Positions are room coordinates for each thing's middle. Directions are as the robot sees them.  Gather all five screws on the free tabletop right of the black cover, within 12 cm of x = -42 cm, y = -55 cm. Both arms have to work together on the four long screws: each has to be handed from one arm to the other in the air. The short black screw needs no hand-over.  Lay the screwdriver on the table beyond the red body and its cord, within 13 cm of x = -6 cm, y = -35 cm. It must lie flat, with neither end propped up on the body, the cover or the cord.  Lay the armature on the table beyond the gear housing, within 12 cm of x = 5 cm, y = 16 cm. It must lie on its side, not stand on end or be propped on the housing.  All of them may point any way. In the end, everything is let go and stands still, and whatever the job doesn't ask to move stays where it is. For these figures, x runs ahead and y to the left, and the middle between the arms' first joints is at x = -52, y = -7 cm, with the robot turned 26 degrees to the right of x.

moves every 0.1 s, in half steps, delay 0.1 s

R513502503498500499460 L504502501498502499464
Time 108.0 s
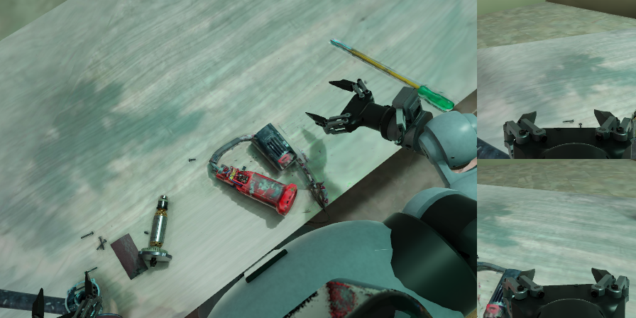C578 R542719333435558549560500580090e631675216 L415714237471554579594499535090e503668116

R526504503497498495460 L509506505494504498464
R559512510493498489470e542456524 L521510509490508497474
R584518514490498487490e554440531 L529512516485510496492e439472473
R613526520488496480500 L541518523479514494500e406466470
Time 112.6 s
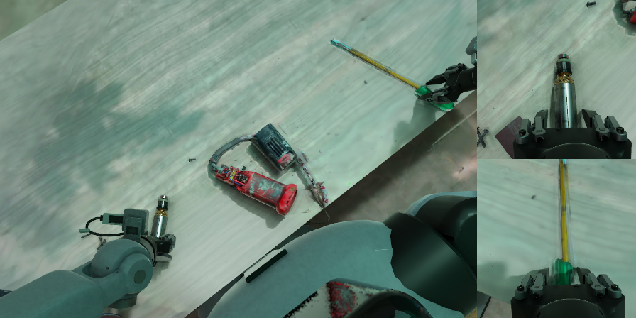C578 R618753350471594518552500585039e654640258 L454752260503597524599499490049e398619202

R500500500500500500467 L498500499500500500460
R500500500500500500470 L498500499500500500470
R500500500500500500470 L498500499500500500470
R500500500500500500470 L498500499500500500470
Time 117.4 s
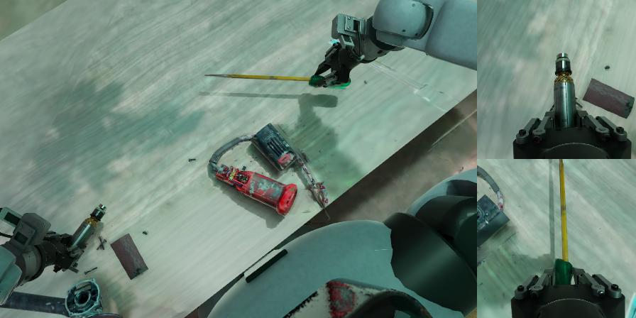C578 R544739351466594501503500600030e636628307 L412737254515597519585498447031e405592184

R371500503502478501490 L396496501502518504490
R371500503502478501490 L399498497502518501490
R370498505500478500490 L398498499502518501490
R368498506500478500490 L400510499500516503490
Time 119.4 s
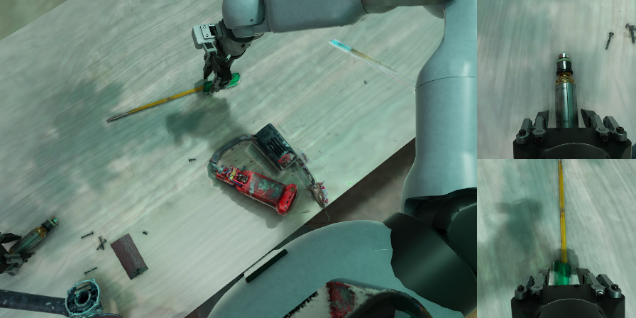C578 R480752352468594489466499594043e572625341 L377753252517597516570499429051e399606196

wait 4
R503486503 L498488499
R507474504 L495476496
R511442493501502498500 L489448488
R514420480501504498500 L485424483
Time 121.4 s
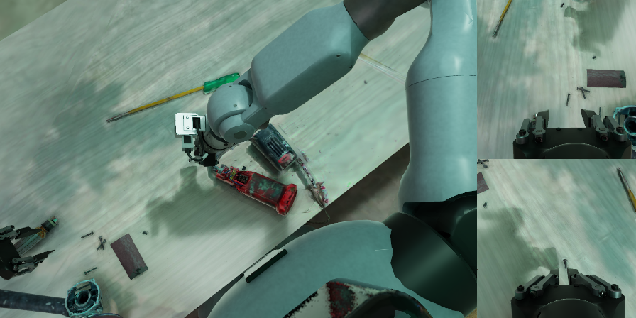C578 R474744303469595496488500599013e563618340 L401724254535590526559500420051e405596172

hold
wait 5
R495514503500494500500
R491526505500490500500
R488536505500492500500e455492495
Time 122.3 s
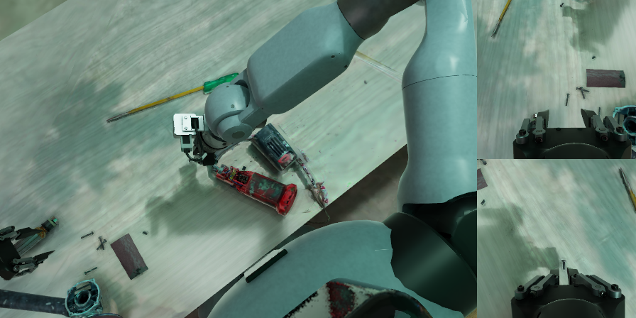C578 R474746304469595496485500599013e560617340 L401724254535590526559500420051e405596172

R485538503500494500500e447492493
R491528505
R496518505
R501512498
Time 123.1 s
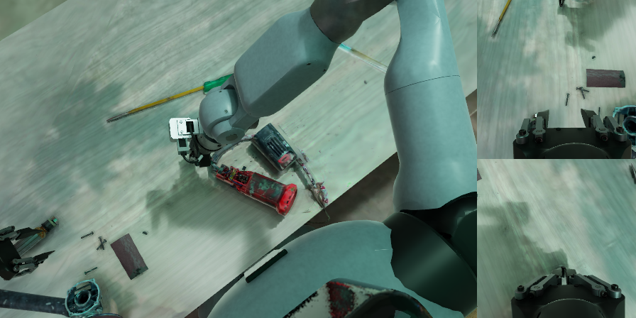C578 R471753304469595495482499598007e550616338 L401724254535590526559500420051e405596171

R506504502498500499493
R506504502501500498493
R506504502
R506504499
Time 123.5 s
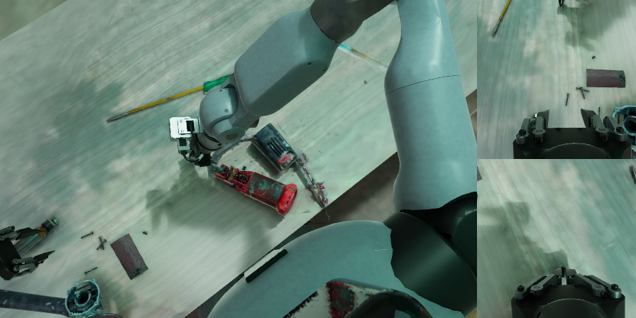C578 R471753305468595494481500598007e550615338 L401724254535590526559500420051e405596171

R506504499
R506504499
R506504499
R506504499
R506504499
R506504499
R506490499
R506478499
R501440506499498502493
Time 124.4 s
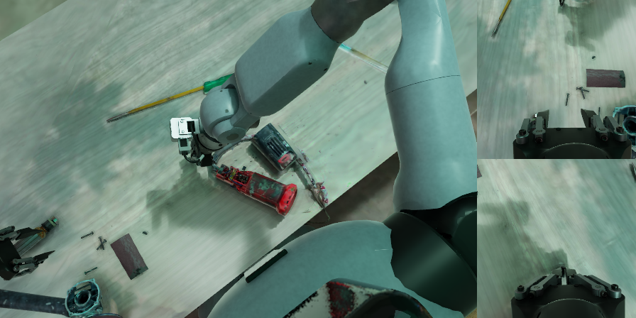C578 R472753305470595495481499598007e551614338 L401724254535590526559500420051e405596171

R498408512499496502493e530420486
R514396537500490503493e551402479
R536402558500484503493
R564446586500486503493
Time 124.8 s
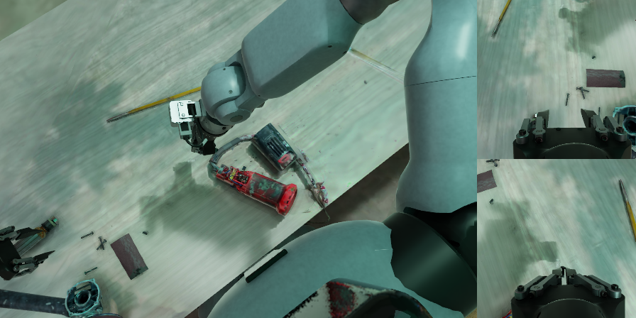C578 R475736309470595492475501597007e558601336 L401724254535590526559500420051e405596171

R576484596502488504493
R591508597502490501493e572484491
R591508595502488501493e564490491
R599510584502488501493
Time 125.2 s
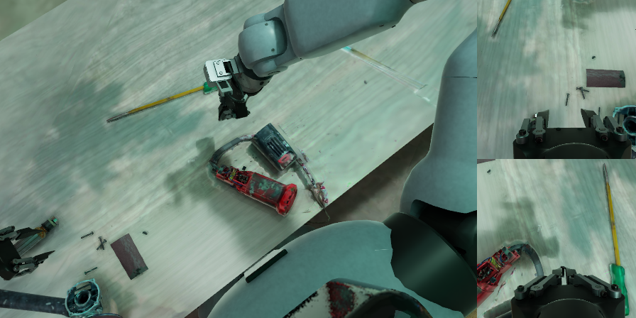C578 R495734329471595488463500593007e577595333 L401724254535590526559500420051e405596172

R608512573499488502493
R617512546499486502493 L502504501500502500462
R623512533502486501493 L502508501500504500462
R624512503499488502493e603514468 L503518505499510502472
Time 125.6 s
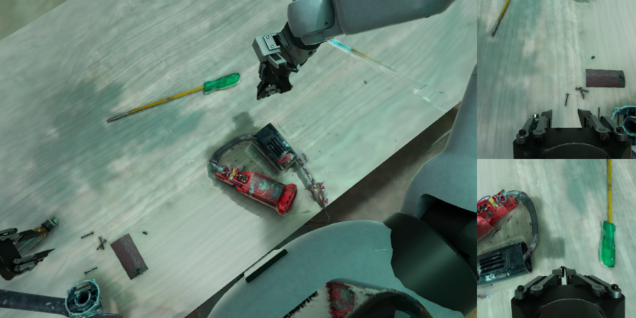C578 R516737339471595486455500589007e590595331 L402725254535590525559499419031e405596173

R623512489499488502493e610520461 L502526507496514505491
R621514478497488503493 L508540509496518507500
R620512477497486503493 L510548510496522507500
R606528478499488502493 L515556510496522505500
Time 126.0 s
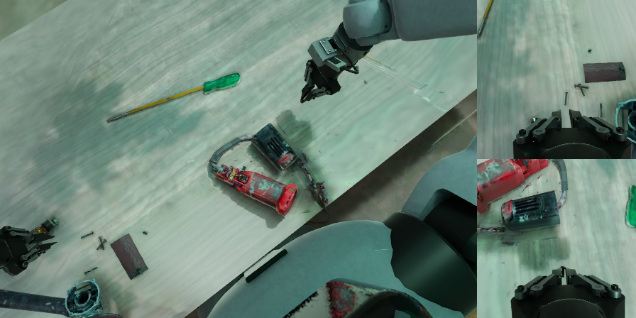C578 R546740336473595482445500583007e611599323 L404732255534592518547499412013e403597182

R586542483500490503493e549528478 L513558513498520506500
R553544489499492502493e532534493 L512552507499512504500
R527540496 L511544506499506502500
R504530501 L506530505
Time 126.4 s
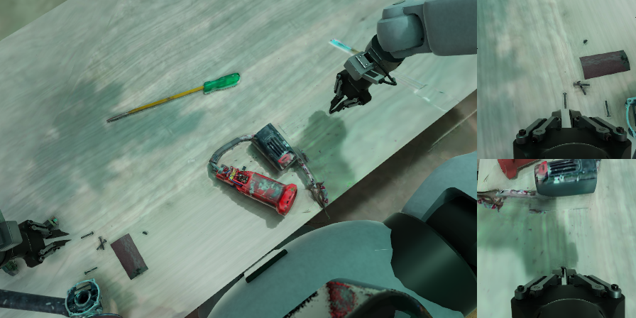C578 R558748334474594480441501580007e618602319 L406742257533593514539500408013e401600190

R499524502 L503518505e495516506
R495510503500498503514 L499506504e497510497
R496502502500498503506
R494498501 L496500502
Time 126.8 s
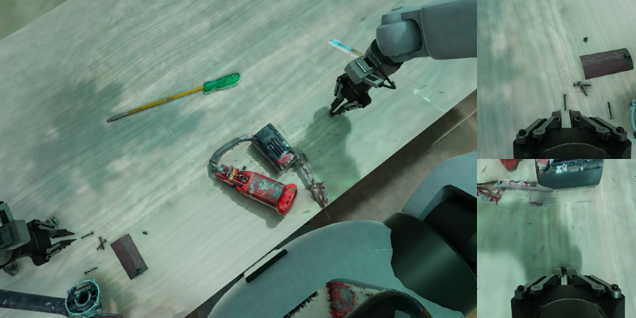C578 R559752334474594480440501580012e618606321 L407745257534593513538499408013e400603192

R494498501 L496500502
R494498501
R494498501
R494498501
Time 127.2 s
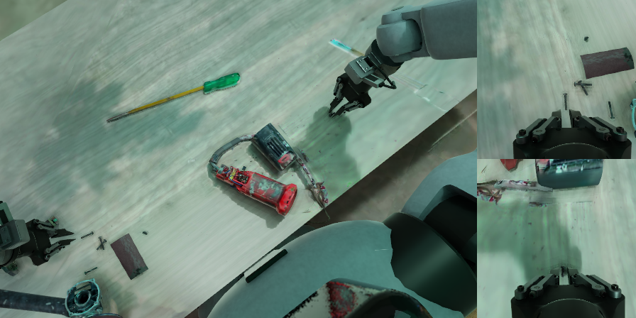C578 R559752334473594480440500580013e618606321 L407745257533593513539499408013e400603192

hold
hold
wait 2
R500492500 L506512499
R500482500 L510526498
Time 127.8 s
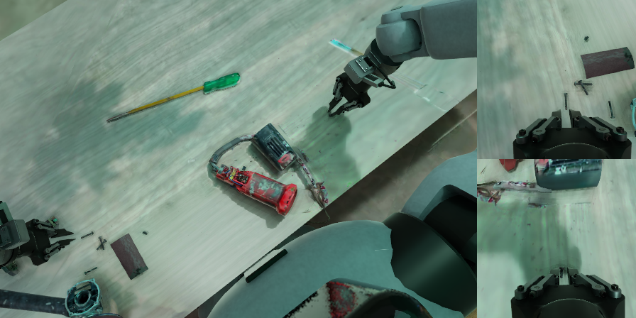C578 R558752334473594480440500580013e619605320 L407745257533593513539499408013e400603193

R490462502 L514534499
R481446505 L513536500
R454440512 L507526504
R436442512 L503516500
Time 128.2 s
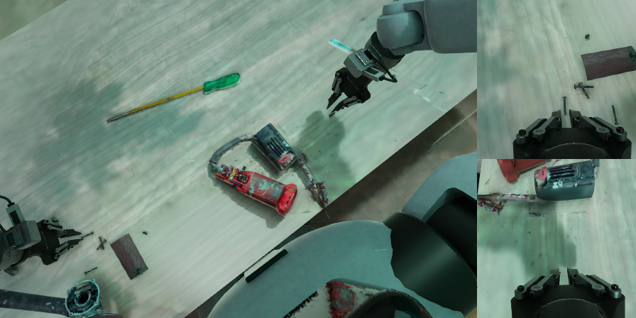C578 R555744334473594479440500580013e618601319 L409751257534593513538499408013e399606195

R432450514 L499510502
R441462512 L497510500
R462476505e489498507 L497506500500500500486
R476484504e497502503 L498504499500500500487
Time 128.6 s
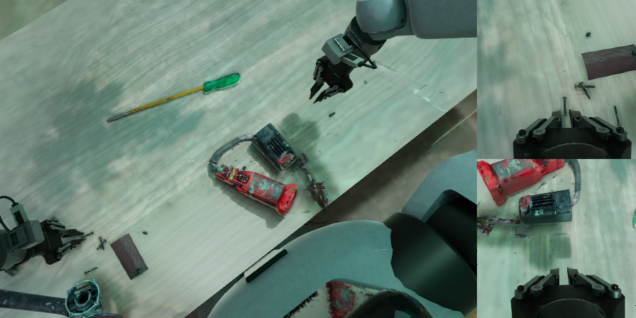C578 R542735337473594480440500580013e614597320 L410753258534593513538499408007e399608197

R489494501 L498502499500500500494
hold
hold
hold
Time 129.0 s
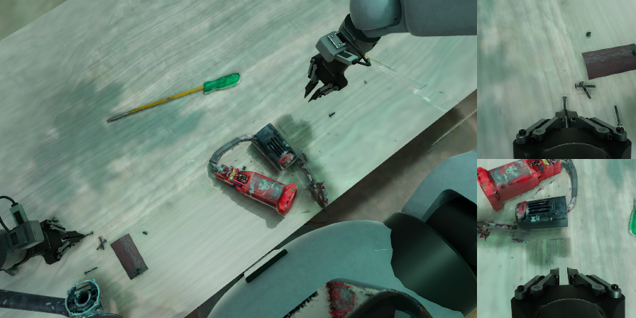C578 R541734337473594480440500580013e613597321 L409754258534593513538499408004e399607196

hold
R489498501 L500490500
R474496500 L500478500
R437490495497500503500 L523460513501496498496
R408486492498500506500 L544448528504494495496
R387484477496498507500 L579448546505492491496
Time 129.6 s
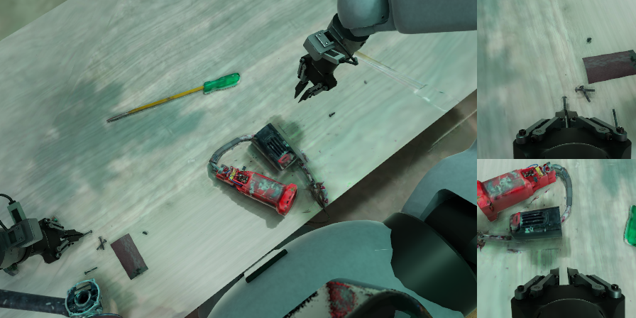C578 R532732336472593479440500580013e608597324 L412749259534593514540499408004e400605195

R377486461495498506500 L596456560506490489496
R378488441494498508500 L607462564507492488496
R383490425495498509500e443518528 L607464564506490487496e498508509
R392494411494498508500e447522527 L609472566506490487496e496516515
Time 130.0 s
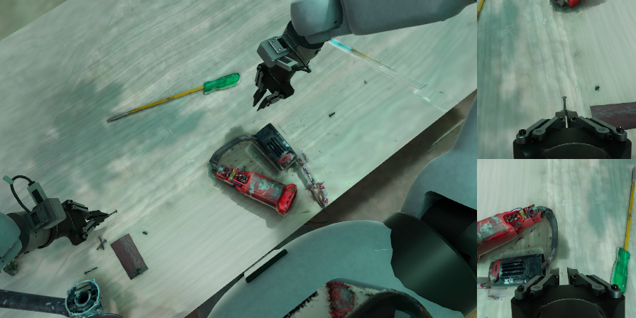C578 R508729328467591476440500580013e594597330 L429741271539590521548500412004e400603196

R392492404494498508500 L612478565509490486496
R397492405495498506500 L612484563507490488496
R397494405495496506500 L613488561507490488496
R406500416496496505500 L599490553506492489496
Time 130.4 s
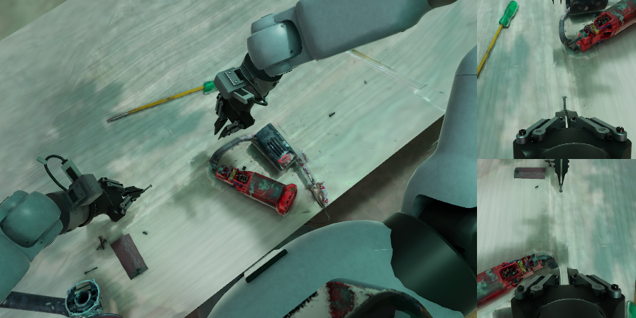C578 R486728310462588472441500580013e581600335 L450737285544585529556500417004e400606201

R416506426497498503500e428532516 L587492542505494491496
R442508450e450530511 L558494530505496494496
R461506468 L540496517e498518512
R482504490 L518498507
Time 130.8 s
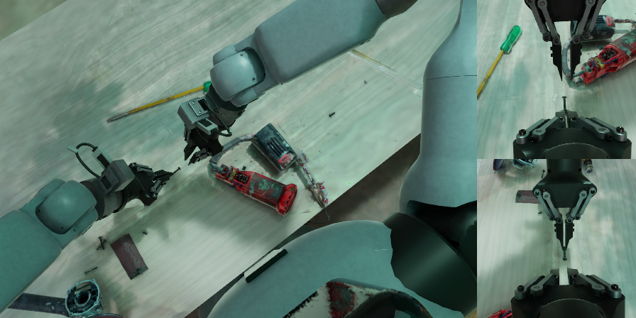C578 R471729297461587470440500580013e568605338 L464736293546582534559500419004e400610208

R494502498 L509496505
hold
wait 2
R494514501
R490528497
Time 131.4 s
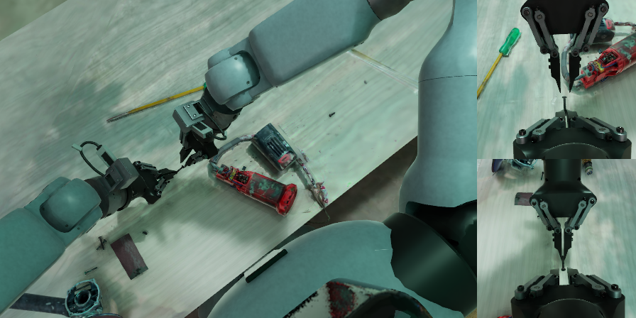C578 R469730296461587471440500580013e565606338 L466736293547581534559500419004e400611208

R488532493
R486528491
R491514495499500502486
R495504496499500502486
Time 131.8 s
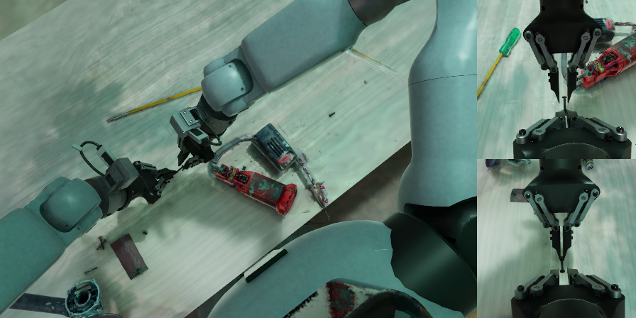C578 R468735295461587471440500580010e561609339 L466736294547581534559500419004e400611208

R497498500500500500493
R497498500502500501494
R497498500502500501494
hold
hold
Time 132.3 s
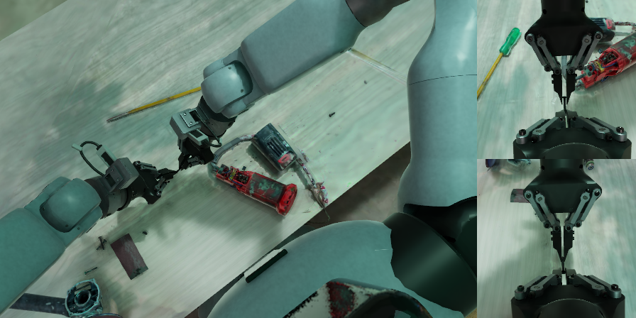C578 R467736295461587471440500580007e561610339 L466736293547582534559500419004e400611208

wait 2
L501498498500500497514
L501498498500500497509
L500500500500498500507
hold
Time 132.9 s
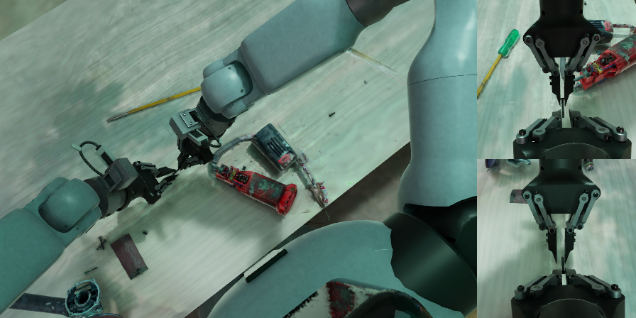C578 R467735295460587471440499580007e561610339 L466735293548581534559499419013e400611208

hold
hold
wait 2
R514498509 L494494498
R522498518 L491488495
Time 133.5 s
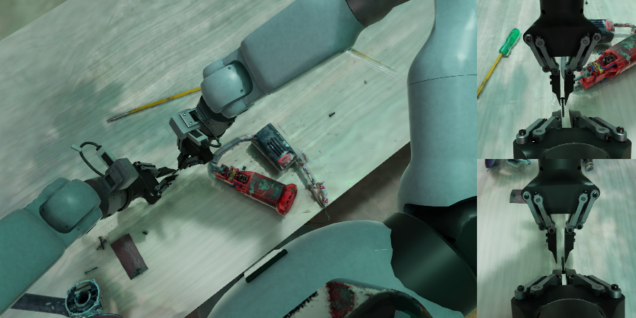C578 R468735295460587471439499580007e563609339 L466735293547581535560500420013e400610206

R543496545 L481484482499492502500
R560494562497500500494 L471486469497484503500
R573498591496502505494 L463494454495470503500
R579502606495502506494 L461500447493462505500
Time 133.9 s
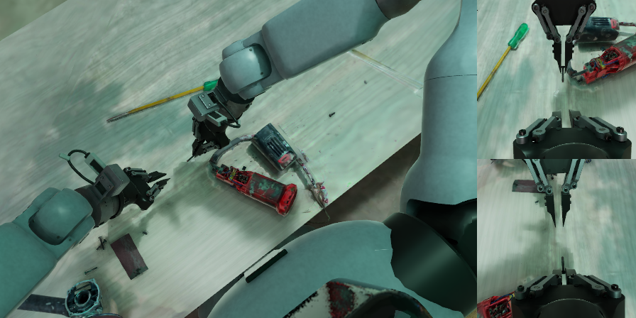C578 R477734304460586469439500579007e572608338 L460733290542582538567500426013e399609199

R585506614496504505494 L461504440493460505500
R583504614498504506494e587520486 L458504440492458504500
R590504605496504505494e586524483 L457504439490458502500
R596508597496504505494 L457502442492458504500
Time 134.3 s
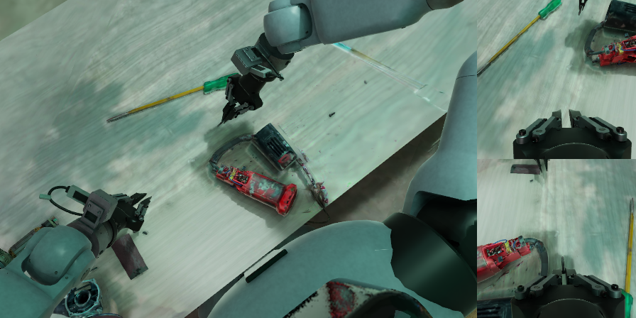C578 R494734325456583466439500579007e590610336 L450734278526586544587500450013e399611182

R610512577496502505494 L457502442492458504500
R621514563495502506494 L460504441490458502500
R627514537495504506494 L457504442492458501500
R631516519496504505494 L457504442492458501500e518506443
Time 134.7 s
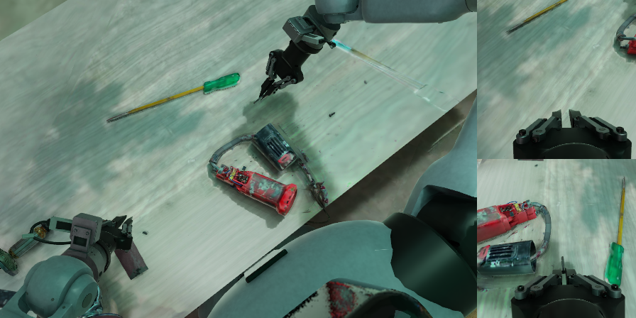C578 R517736339453580463439500579007e606614330 L439735267509590544598500480013e401615167

R632518499495502506494 L456504443490456500500e518502450
R632520494496502507494e594538435 L455502445490458500500
R616534491496504505494e568536452 L453506446491458498500
R593546493496504505494 L455510451491458498500
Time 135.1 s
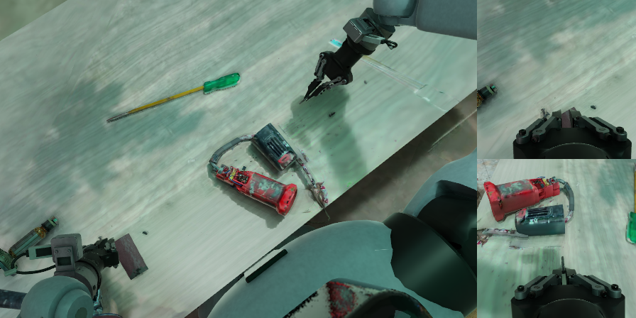C578 R543741339449577461439499579007e622620321 L429736255496593538599499512013e404617156

R561548495 L464524468494470498500e500492503
R538548498497502500494 L473536486497482500500
R514536499 L481536492496492502500
R508528499 L495528496
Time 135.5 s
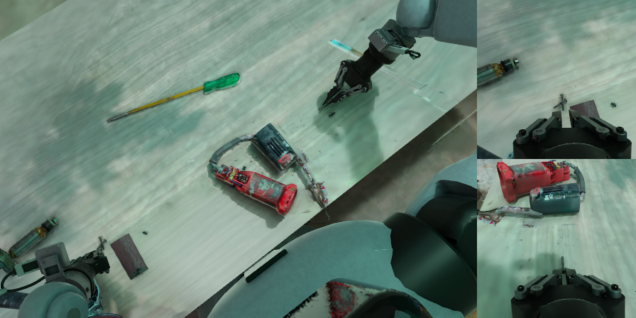C578 R554749338447575460440499580007e624623320 L422741250490594533595499531013e405617155

R503514500500500500514e497510503 L499514502
R498504499500500500507e505510497 L500506500
R499502502
hold
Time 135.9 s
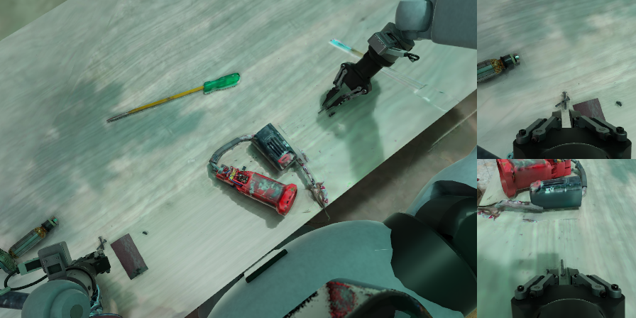C578 R554752338447575460440499580014e622624321 L422743249490594532595500531013e403616159

hold
hold
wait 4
R498486499 L499510504500498500500
R498472499 L499522507
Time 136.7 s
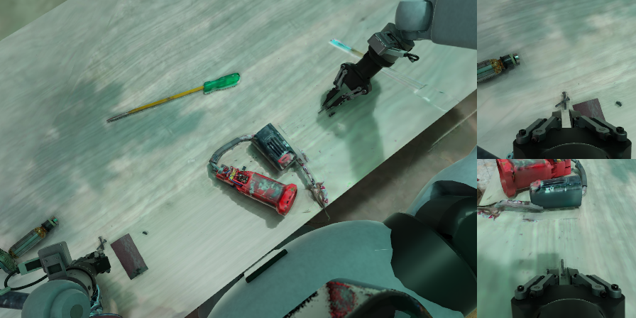C578 R554752338447575460440500580014e623624321 L422744250490594533595499531013e403616160

R476448504 L499530507500496500500
R451430506 L499532507
R423428509 L497528503
R416438509 L497524503
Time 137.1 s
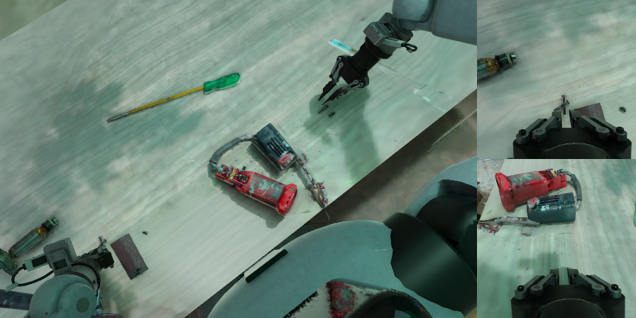C578 R548741338447575460440500580014e627623318 L421749252489594533594499533013e400616168

R438460503 L499514502498500499487
R460474501 L499504502498500499487
R484490500 L498500499500500500494
R494496501
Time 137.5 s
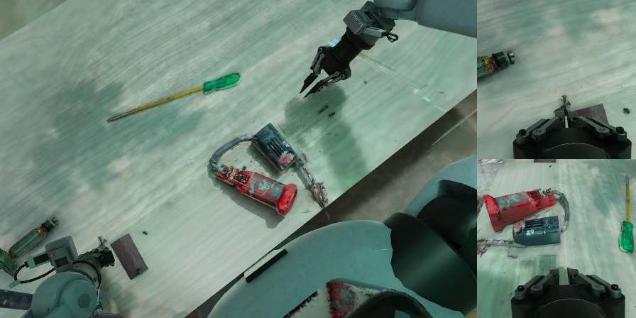C578 R537734339447575460440500580014e624621319 L421751252489594533594499533005e400616171

hold
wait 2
R490498500 L502488501
R480496496 L502476501
R452492492503500497500 L516462515503514503496
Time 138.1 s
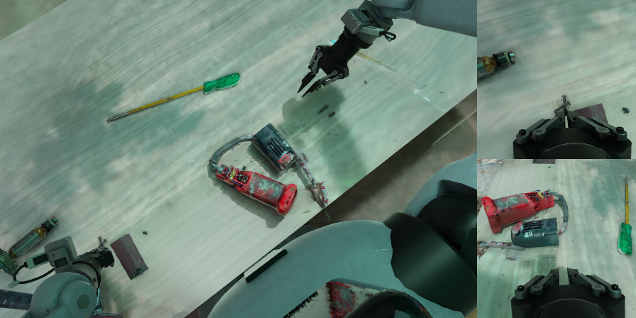C578 R536734339447575460440500580014e623620320 L421750252490594533594499533005e400616170

R432488486505500494500 L530456530506526502496
R406482470505498494500 L550462549509540502496
R394482460505498494500 L558472558512550502496
R392484443505496494500 L564478560510554500496
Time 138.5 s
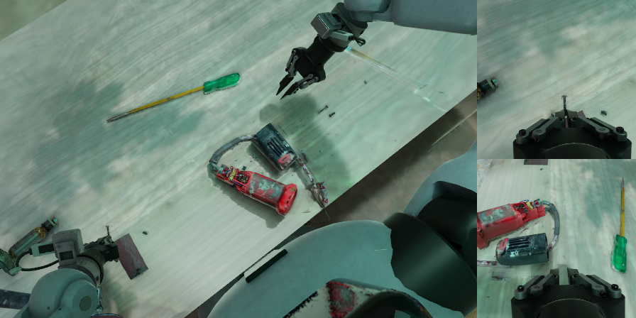C578 R521732336450579464441500581014e616617325 L429743260496592539599499511005e400613170

R399486431505496494500 L562478561510552500496
R406490418504498493500 L559482564513552500496
R410492414505498491500 L560486562511552499496
R413492411505496491500 L559490561510552498496
